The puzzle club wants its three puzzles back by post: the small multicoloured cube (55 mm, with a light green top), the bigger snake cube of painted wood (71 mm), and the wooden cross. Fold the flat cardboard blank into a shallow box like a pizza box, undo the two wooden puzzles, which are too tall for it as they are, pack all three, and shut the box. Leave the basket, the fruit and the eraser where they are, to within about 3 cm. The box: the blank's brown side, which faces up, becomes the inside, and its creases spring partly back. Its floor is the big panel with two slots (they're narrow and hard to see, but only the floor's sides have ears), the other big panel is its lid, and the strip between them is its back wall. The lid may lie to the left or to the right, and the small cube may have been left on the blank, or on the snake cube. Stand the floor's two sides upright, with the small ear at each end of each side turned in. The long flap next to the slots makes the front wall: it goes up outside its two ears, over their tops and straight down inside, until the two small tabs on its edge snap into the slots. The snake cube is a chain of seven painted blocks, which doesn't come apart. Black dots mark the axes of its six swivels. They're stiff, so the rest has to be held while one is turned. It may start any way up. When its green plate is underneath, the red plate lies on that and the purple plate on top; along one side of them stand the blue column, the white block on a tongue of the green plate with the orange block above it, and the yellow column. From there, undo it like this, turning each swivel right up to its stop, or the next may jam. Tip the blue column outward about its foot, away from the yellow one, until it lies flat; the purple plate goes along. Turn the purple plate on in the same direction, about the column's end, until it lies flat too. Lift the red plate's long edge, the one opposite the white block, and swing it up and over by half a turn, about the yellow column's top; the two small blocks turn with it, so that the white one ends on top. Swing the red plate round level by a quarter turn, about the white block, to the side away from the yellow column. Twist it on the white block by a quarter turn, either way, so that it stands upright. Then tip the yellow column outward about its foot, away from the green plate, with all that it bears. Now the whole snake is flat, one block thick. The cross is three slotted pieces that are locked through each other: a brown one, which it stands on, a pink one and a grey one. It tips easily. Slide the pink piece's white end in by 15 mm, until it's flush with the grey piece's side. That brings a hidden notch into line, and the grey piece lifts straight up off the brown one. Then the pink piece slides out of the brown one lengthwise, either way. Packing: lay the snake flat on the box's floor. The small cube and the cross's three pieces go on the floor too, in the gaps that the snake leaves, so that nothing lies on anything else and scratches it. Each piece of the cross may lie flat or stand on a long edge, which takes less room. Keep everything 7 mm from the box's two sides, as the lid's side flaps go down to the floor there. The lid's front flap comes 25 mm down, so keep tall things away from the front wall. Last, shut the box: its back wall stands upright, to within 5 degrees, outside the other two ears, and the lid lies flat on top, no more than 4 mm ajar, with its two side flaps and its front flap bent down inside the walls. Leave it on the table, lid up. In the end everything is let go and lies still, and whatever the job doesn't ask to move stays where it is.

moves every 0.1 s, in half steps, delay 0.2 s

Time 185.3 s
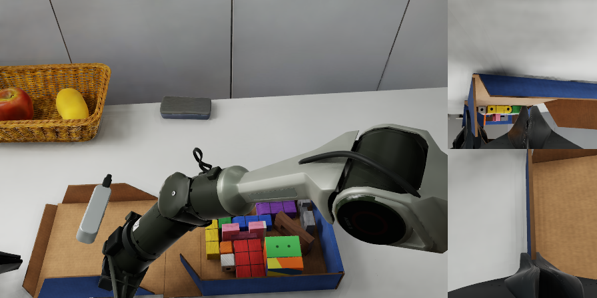C548 R450652315436575485495516599003 L416652322572561533458500591000

L503488510505494490500
L505490510505494492500
L505490510503494492500
L503490510503496492500
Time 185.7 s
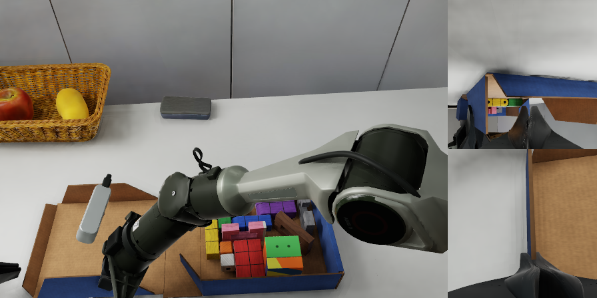C548 R450651315436575485495516599003 L417652320572558539453500588000

L501492508502496494500
L504494504
L502498504
hold
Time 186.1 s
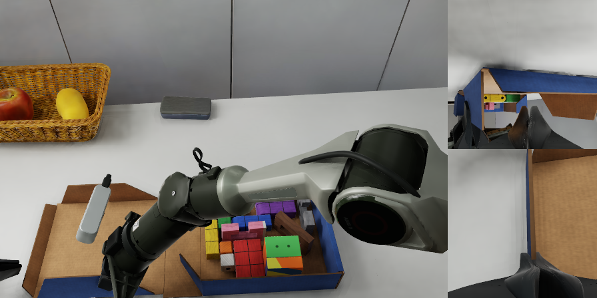C548 R450651315436575484495516599003 L418651321573555541452500588000

hold
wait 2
R504490500500500506498 L494500502
R506480500499500514498 L486500505500500502500
R512470501498500522498 L486500505
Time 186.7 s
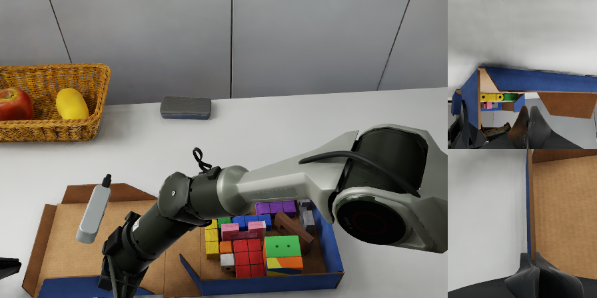C548 R450651315435575484494516599003 L417651321573555541451500587000

R516460505498502528498 L484500505500500506500
R516460507496504528498 L488500501
R516462507496504524498 L490500499
R512474505497502516498 L504502500500502502500
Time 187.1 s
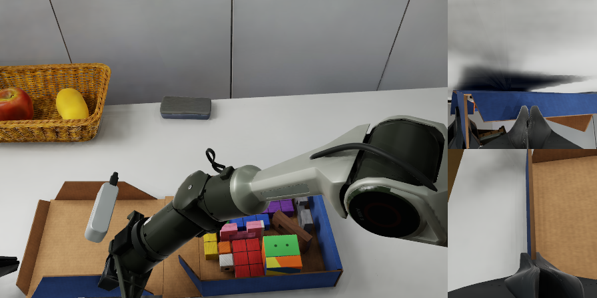C548 R451648314428567483491515598003 L416651322573555542450500587000

R508482505495502508498 L518504503
R506488504 L532506502500504500500
R506490504 L540508503500504500500
R506490504 L536508502500506500500
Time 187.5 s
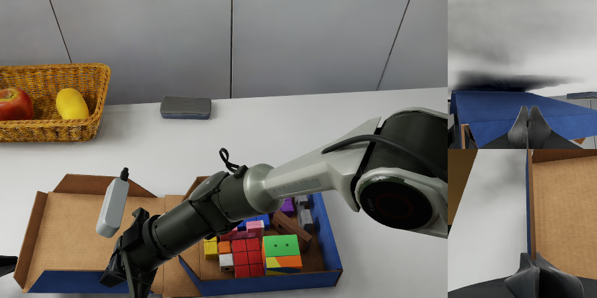C548 R452645314423561482489515598003 L418651322573554542450500587000

R506492504 L530508504
R504492504 L518506503
R504496502 L508506501
R502500502498504500528 L506504498
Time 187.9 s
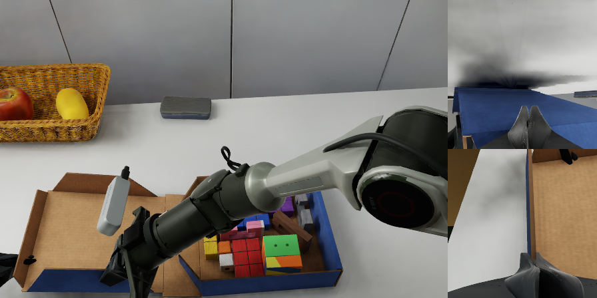C548 R452644314422560482489516598003 L423651323574553541451501587000

R502502502500502500528 L504504498
R502504502500502498518 L502504498
R502508500 L502504498
R502508500
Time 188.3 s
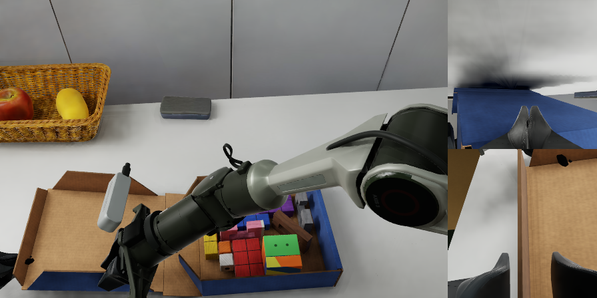C548 R452642315422559482490516598029 L424651323574553540452501588000

R502508500
R502506500
R514498501
R524488502500500494500
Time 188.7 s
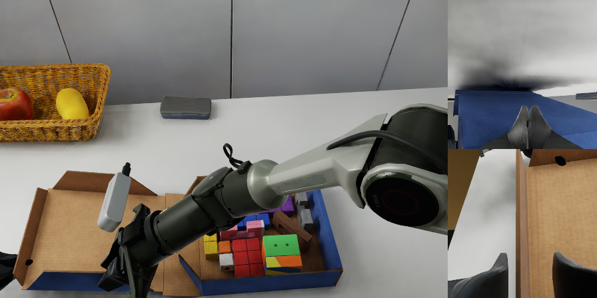C548 R452643315422560482490516598029 L424652323574554540452501588000

R540468501501500490506 L504494500
R554450504501502486506 L508490501
R587452520475524480507 L510486501
R614462536450546474505 L512482503
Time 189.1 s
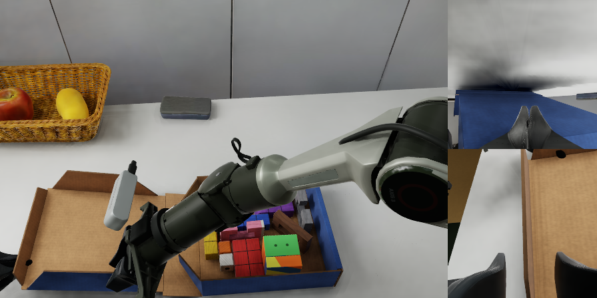C548 R458639314425563482491516598035 L425651322574554539453501588000

R642480540422568471507 L512480503
R656492531408578470505 L512480503
R664488531405586475505 L508484503
R668480540409590480500 L504486504498496498500
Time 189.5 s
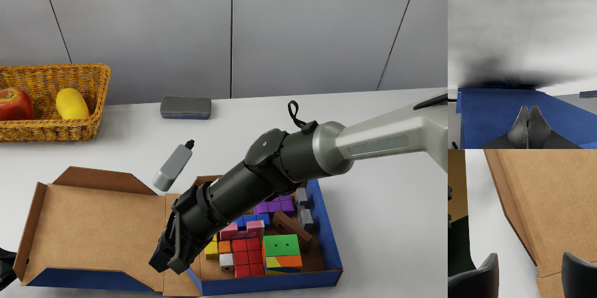C548 R480634321429569484528548583043 L427649322574555539454500589000

R665478546417592484500 L504484504
R659480547423590487500 L506480504500494500500
R649486542430586491506 L508476505500494500500
R642490540436584494506 L508474505500494500500
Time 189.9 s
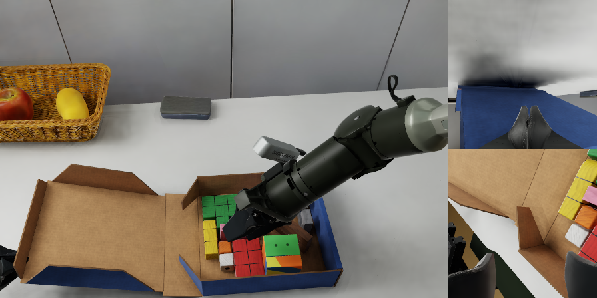C548 R509631330429569489566571525046 L427648322573556539452500588000

R630498535440582496506 L508472505500494500500
R622504533440580498500 L510470503500492500500
R608512528440578498505 L512468503500492500500
R599520523438576500500 L512468505500492500500
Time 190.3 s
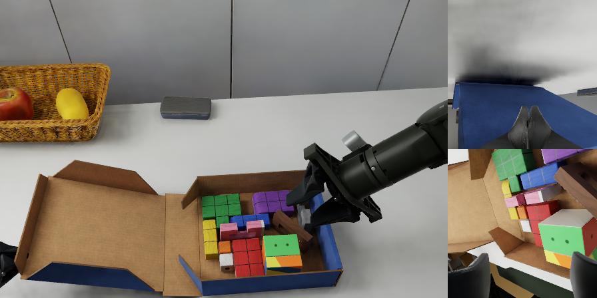C548 R530630337429570500567569473054 L429645322571557541451500587000

R583534518432576499500 L512466505500492500500
R569548513428574501500 L512466505500492500500
R546570503420572500506 L512466505500492502500
R530582500416568502506 L512466505500492500500
